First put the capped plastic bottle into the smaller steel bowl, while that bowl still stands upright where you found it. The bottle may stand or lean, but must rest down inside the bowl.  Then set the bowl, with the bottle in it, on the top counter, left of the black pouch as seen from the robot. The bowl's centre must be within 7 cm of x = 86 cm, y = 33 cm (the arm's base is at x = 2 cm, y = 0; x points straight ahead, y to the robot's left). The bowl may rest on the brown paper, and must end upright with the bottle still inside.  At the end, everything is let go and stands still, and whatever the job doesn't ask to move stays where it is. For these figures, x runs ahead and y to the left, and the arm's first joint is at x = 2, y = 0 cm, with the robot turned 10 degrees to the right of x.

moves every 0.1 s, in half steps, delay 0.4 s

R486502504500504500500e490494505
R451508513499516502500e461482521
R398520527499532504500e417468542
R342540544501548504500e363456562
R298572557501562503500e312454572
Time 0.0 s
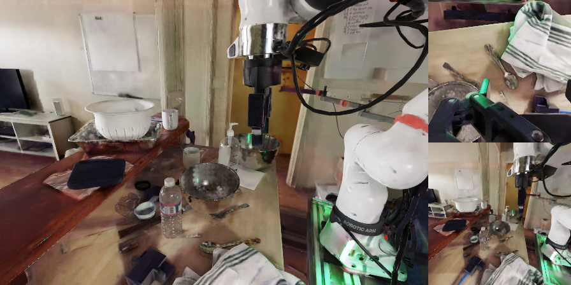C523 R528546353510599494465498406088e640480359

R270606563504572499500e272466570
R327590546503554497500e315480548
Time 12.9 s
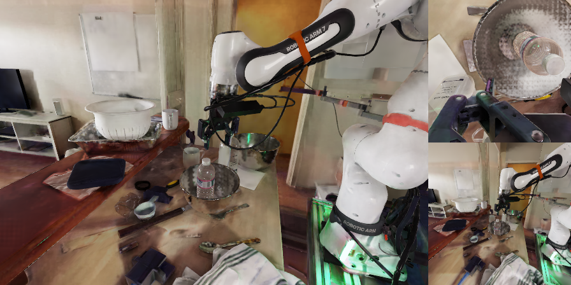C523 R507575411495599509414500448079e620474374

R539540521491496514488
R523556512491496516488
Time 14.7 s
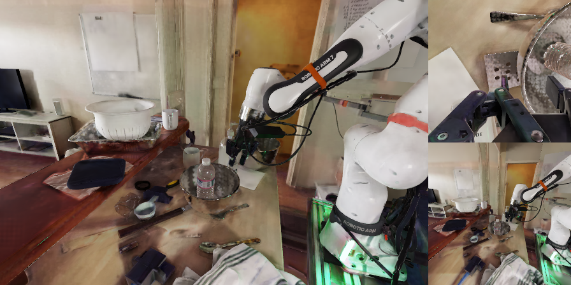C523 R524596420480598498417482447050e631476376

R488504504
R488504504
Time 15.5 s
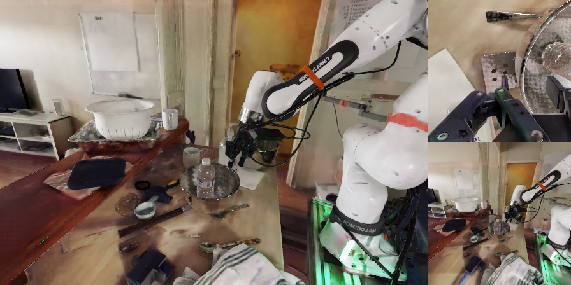C523 R523598419478598497417480447050e630476378

hold
hold
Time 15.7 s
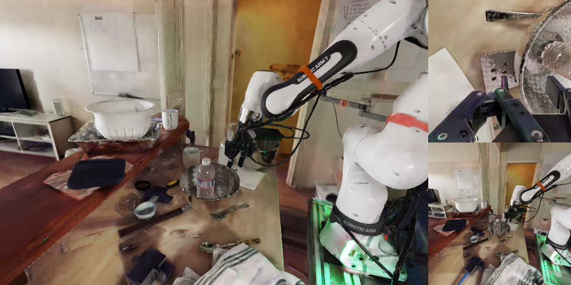C523 R523598420478598497417480447050e629476378

hold
hold
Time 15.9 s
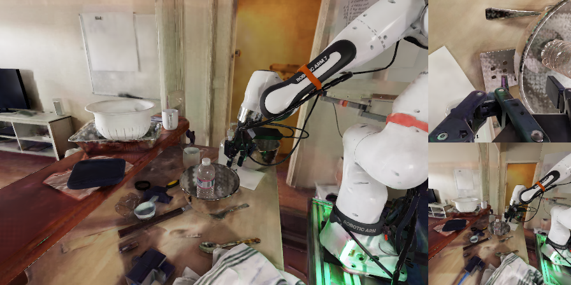C523 R522597420478598497417480447050e629476378

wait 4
R499530497
R495558496
R492568497
R492574499500500500500
R491568501
R492548504502500501460
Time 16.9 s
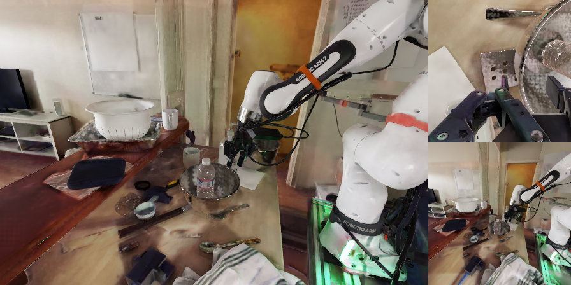C523 R522599420478598496417480447050e627475379

R494528504502500501460
R497514503501500503460
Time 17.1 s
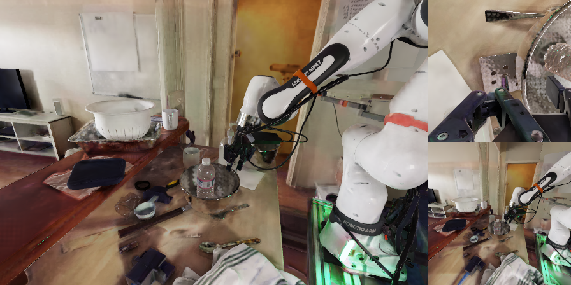C523 R522604419479598495417480447050e623475380

R494502504501500503462
R494498504503500503471
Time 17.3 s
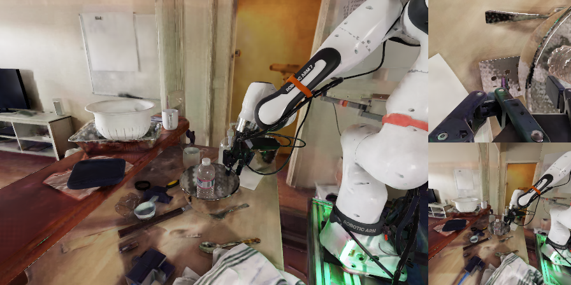C523 R522608419479598495417480448049e619474381

R494498504503500503481
R495498503501500503490
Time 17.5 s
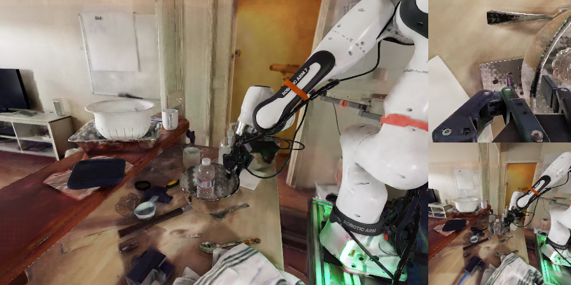C523 R522610419480598495417480447034e616474382

R496500501501500503493
R497500501501500503493
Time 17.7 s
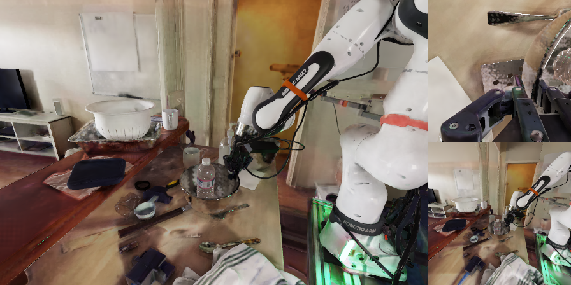C523 R522610420480598495417480447015e616474382

R498500499501500503493
hold
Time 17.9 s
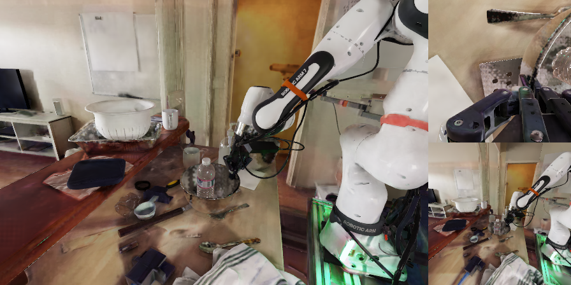C523 R522610420480598495417480447008e616474382

hold
hold
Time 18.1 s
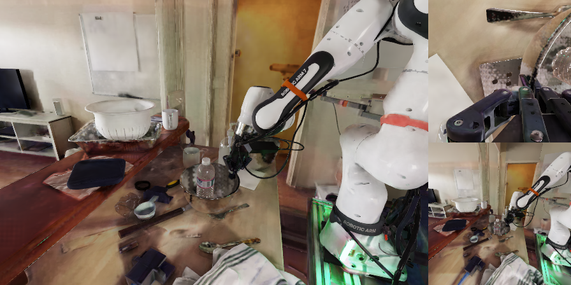C523 R521610420479598496418480447008e616474382

hold
R503478497491500501493
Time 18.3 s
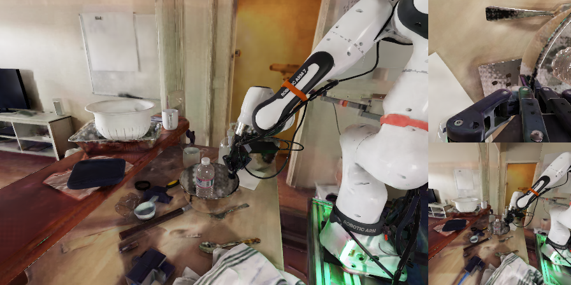C523 R521610420479598496418480447008e615474382

R501456496484500503493
R495412490480500502493
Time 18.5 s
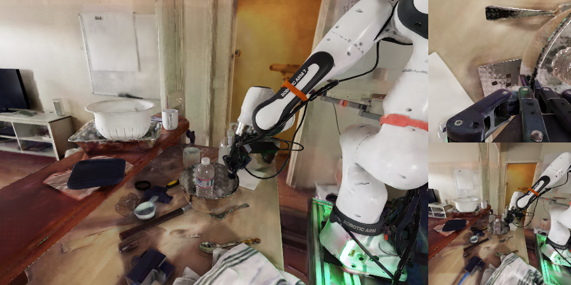C523 R521610420478598496418480447008e615474382

R484370484480498504493
R471336480484498503493
R465320478491500503493
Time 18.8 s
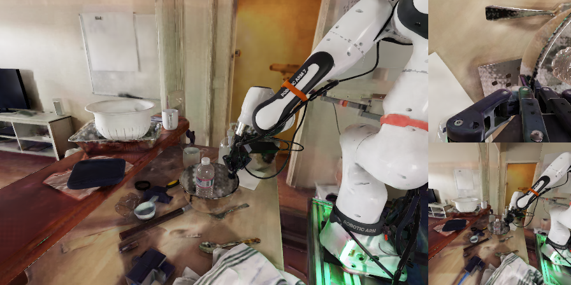C523 R521610420478597495418479448008e617474383

R477362482493502502493
R493410489
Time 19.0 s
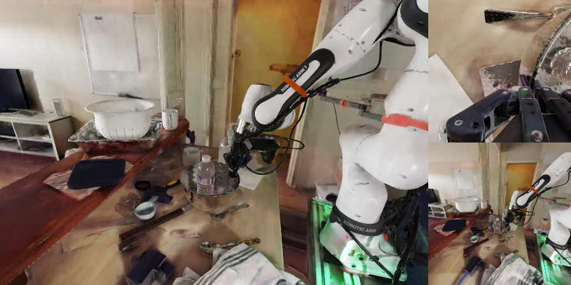C523 R521607420478597492418477448008e619474383

R507456498499506496493
R512482502501506492493
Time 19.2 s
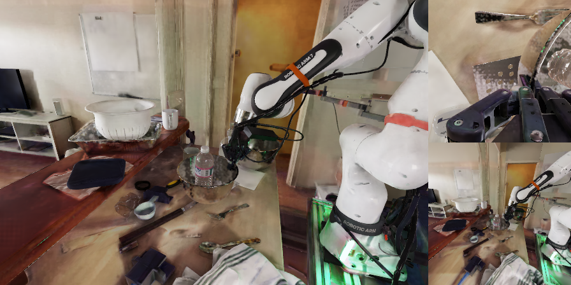C523 R518597418477596487419474448008e625475382

R511488504501506492493
R509488503503504492493
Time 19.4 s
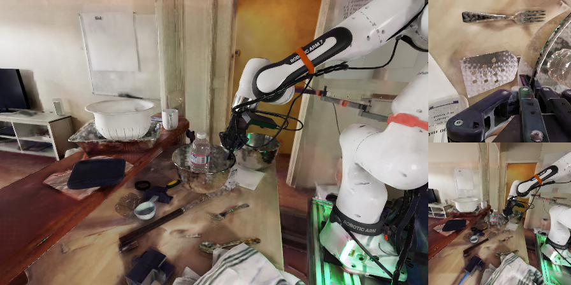C523 R515586417475596485420471448008e631476381

R506486506502504494493
R503486505
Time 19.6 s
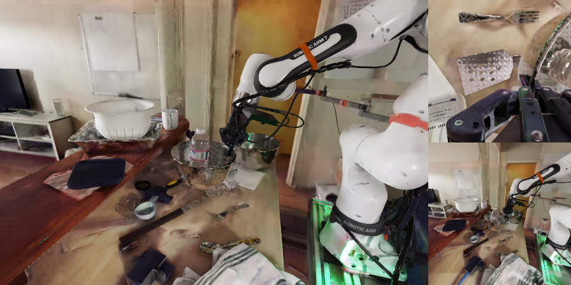C523 R515584416474595485420470448008e633477381

R501490504
R501494503
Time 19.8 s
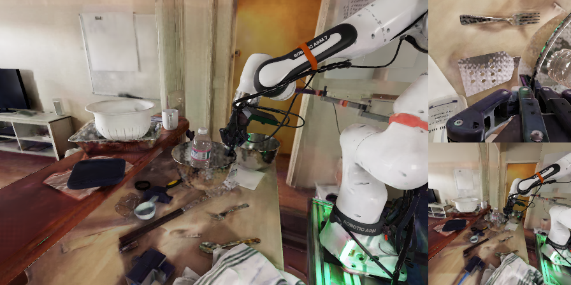C523 R516584416475596485419471449008e633477380

hold
hold
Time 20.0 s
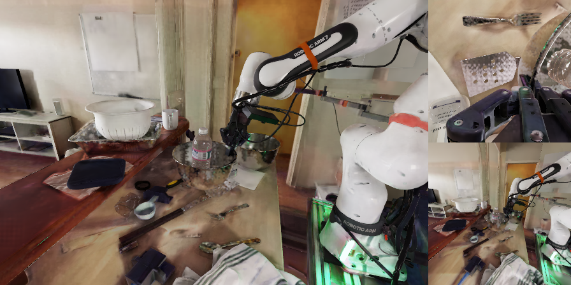C523 R516584416476596485418472449008e633477380

hold
hold
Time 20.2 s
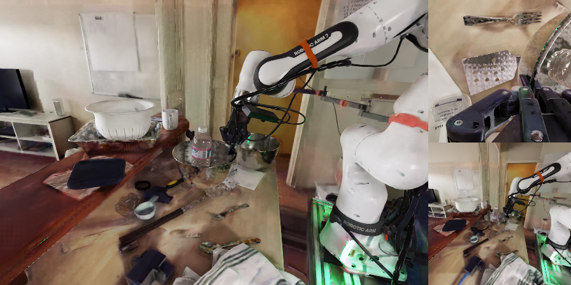C523 R516583417477596486418473450008e632477379

R496486494
R490472492
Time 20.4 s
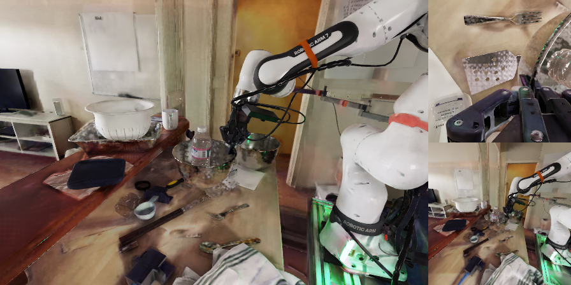C523 R516582417477596486418473450008e633477379

R477446486
R468424481
R442408466
R419400452
R407420444
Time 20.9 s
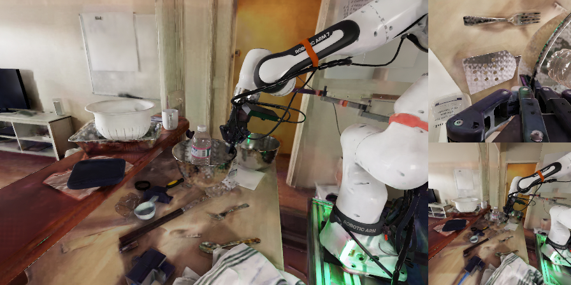C523 R516581416477596486418473450008e633477379

R402442440
R401466444
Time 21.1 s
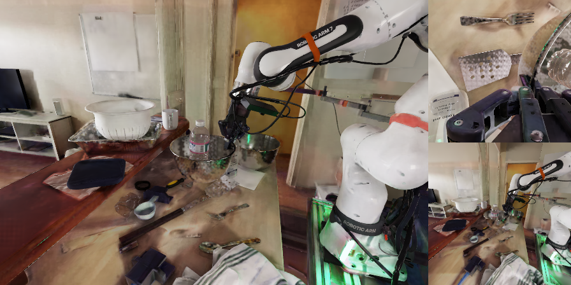C523 R514575415477596486418473450008e634477379

R422488461
R418498462
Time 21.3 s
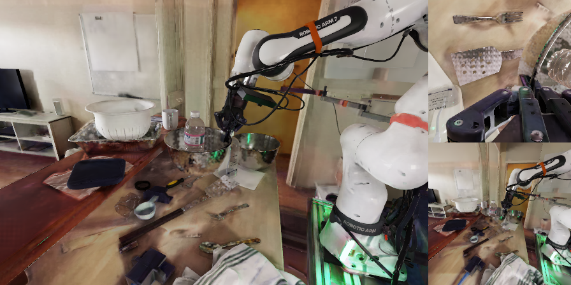C523 R510567412476596487418473449008e634477378

R413502458
R403500451
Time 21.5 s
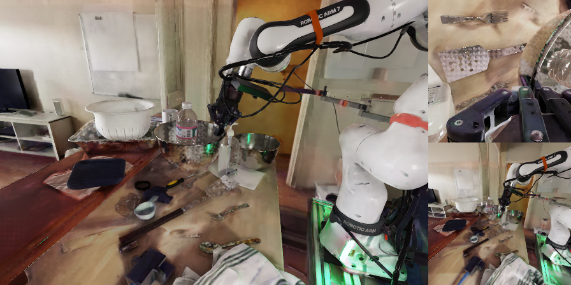C523 R504561408475596488418472449008e632476378

R417502458
R411506456
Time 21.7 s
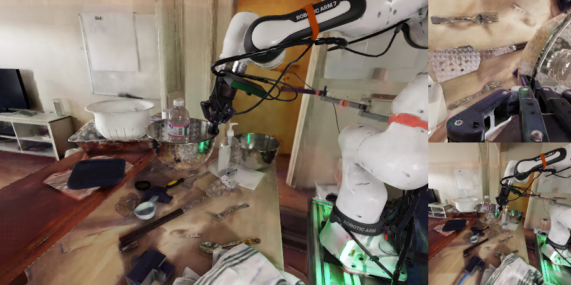C523 R498559404476596488418473449008e627475379

R407510456
R399510449
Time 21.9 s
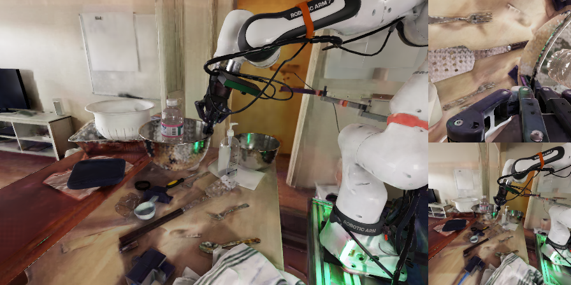C523 R493558401476596487418473449008e623475379

R413512458
R409514457
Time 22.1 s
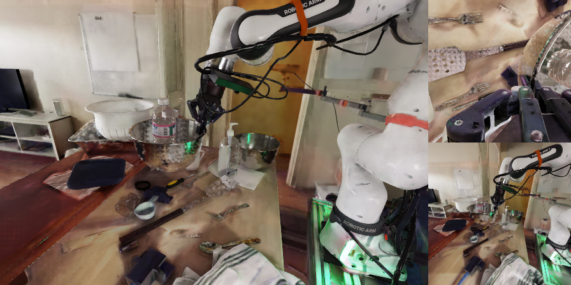C523 R489558398476596487418473449008e619474379

R403516455
R394516450
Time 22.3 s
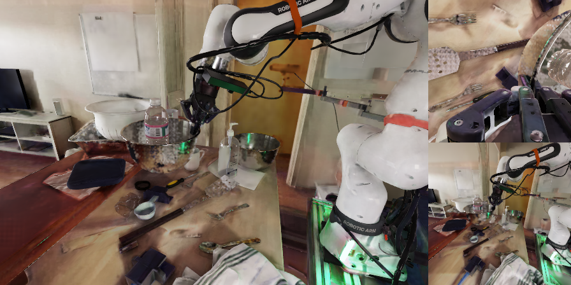C523 R485557396477596487418473449008e616474378

R409516457
R405518456
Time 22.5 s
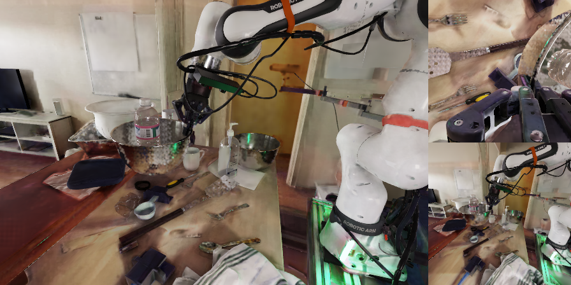C523 R479557392477596487418474449008e610473378

R401518455
R393516448
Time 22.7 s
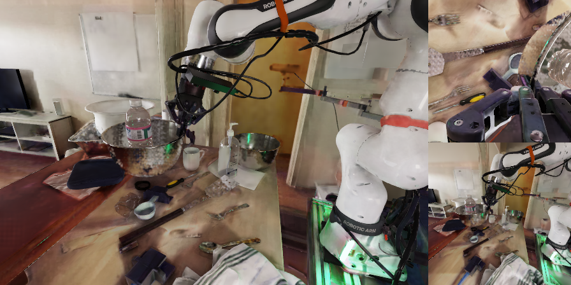C523 R476557390477596487418474449008e607473378

R409518457
R406520454
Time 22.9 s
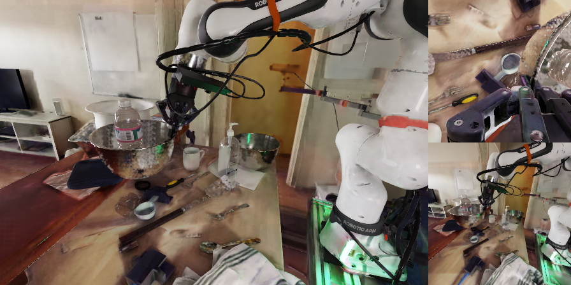C523 R469557386477597487418474449008e601474377

R404522451
R396520444
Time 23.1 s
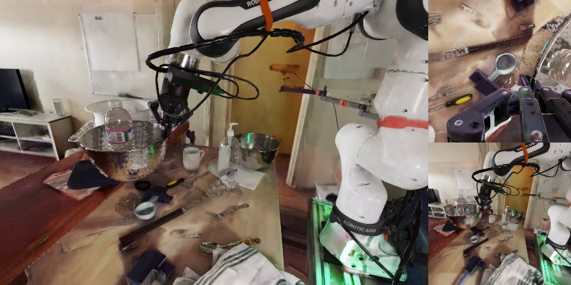C523 R465557384477596487418474449008e598474376

R415520453
R411522451
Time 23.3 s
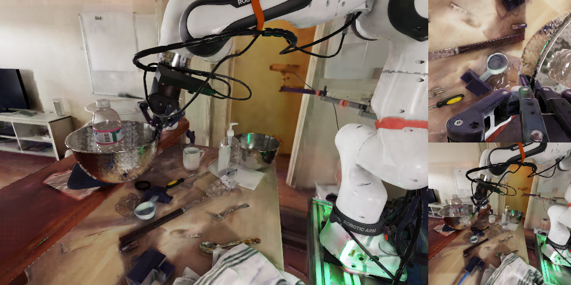C523 R460557381477596487418473449008e593475375

R408524448
R399522443
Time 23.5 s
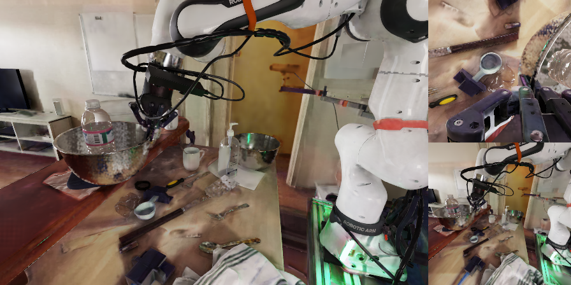C523 R455557378476596487418473449008e589476374

R415524453
R411526449
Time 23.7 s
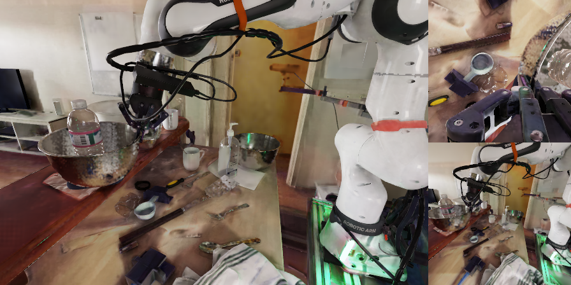C523 R450556375476596487418473449008e584477373

R408528448
R399526441
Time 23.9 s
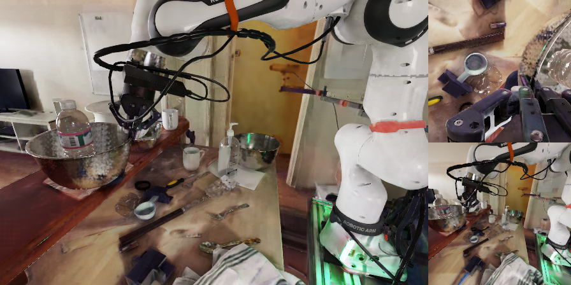C523 R445556372476596487418473449008e580479372

R413528450
R408530446
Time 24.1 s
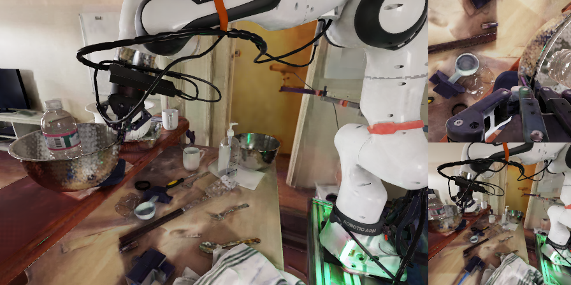C523 R439556369476596487418473449008e574481371

R404530445
R396530438
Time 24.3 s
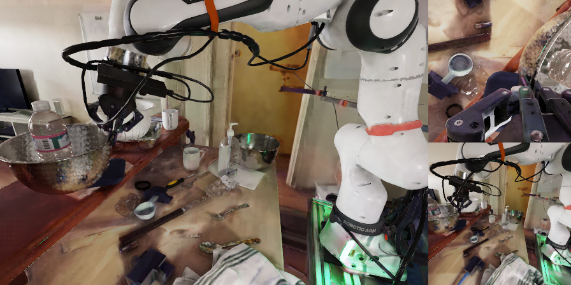C523 R435556367476596487418473450008e571483370

R412530448
R411548445
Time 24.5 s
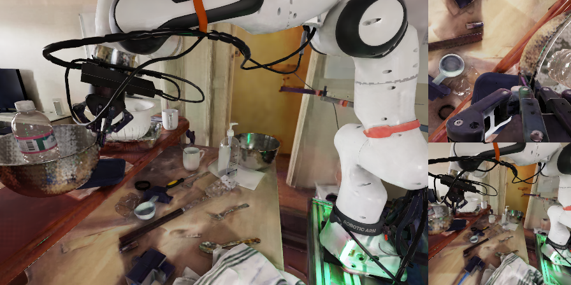C523 R430556364476596487418473450008e566486369

R411564445
R418566449
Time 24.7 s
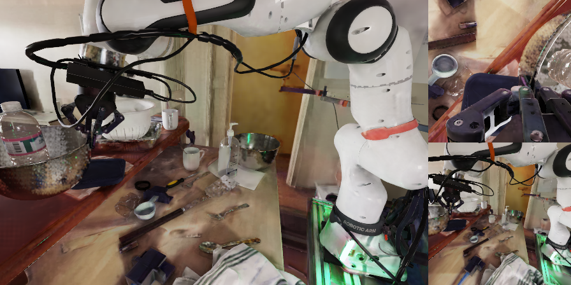C523 R425555361476596487418473450008e562489368

R432582456
R447596463
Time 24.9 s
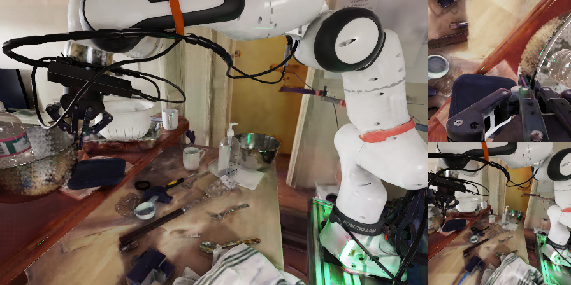C523 R420555358476596487418473450008e557493367

R463590473
R472580476
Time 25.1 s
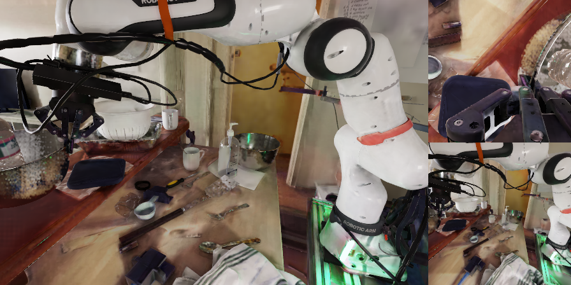C523 R416557355476596488418473450008e552497367

R473558479
R475542479496498505493
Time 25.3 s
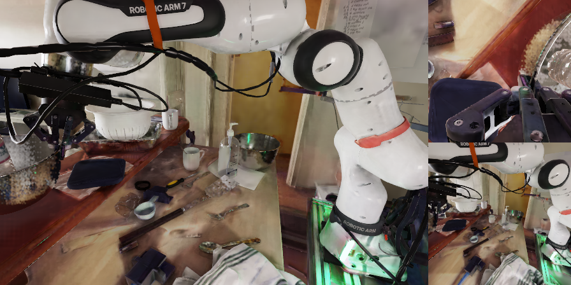C523 R412561354477596488418474450008e548501366

R477534480496498505493
R480532479496498505493
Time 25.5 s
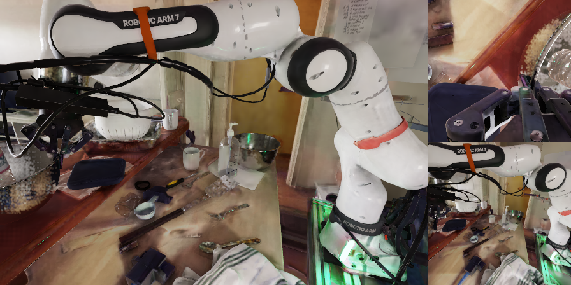C523 R411566353478597488417475450008e546504365

R482532479
R482534479
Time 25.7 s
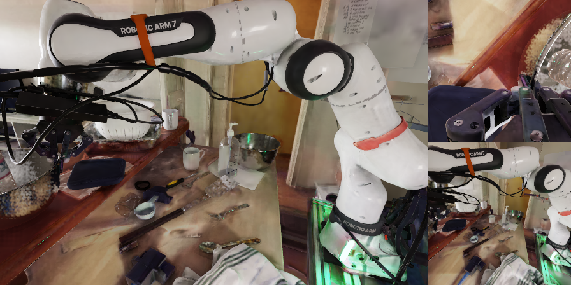C523 R411568353479597488417475450008e545505365

R485532482497498501538
R489528488497498501538
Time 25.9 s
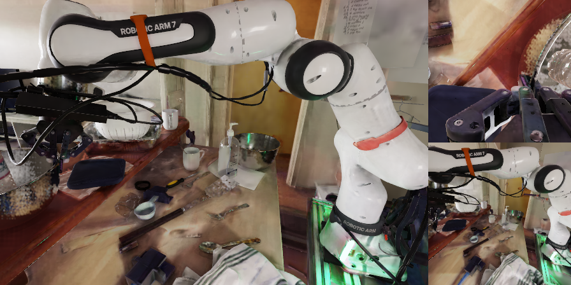C523 R410568353478597488417475450008e545505365

R495516496500498500536
R499508502500498500527
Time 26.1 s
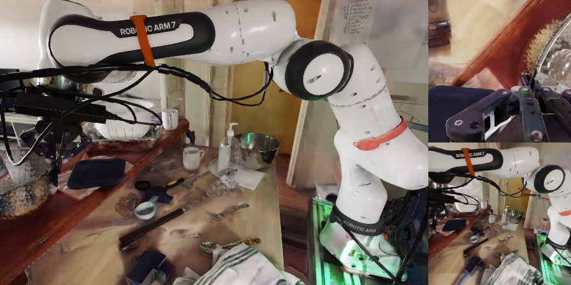C523 R410568352477597487417474450008e545505365

R503504503501498498519
R503502503501498498510
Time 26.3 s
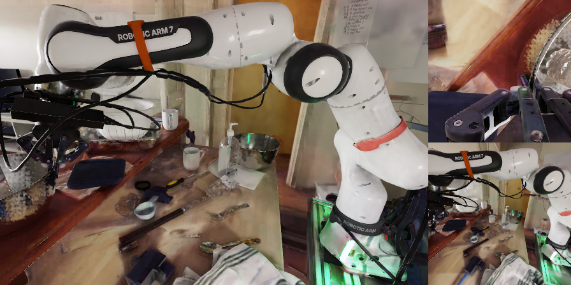C523 R409571351477596486418473450014e544506365

R503502505
R503502505
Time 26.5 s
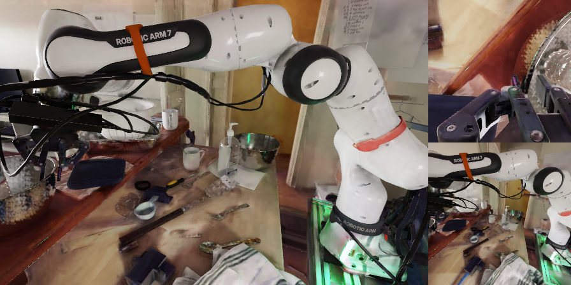C523 R408572350476596486418472450031e544507365

R503502505
R503502503
